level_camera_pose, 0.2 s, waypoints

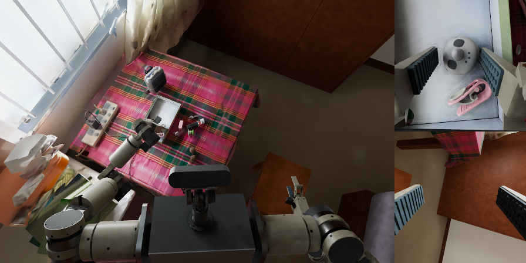R 458 1152 185, -3 39 92, -2 -92 39, 76. L -188 1226 493, 17 93 33, 87 2 -50, 47. Camera 1248, 1 93 36, 100 -1 0
R614788296497539592498408539076 L453806373517593533587502450047

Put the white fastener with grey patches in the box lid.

L453806373517593533587502450054
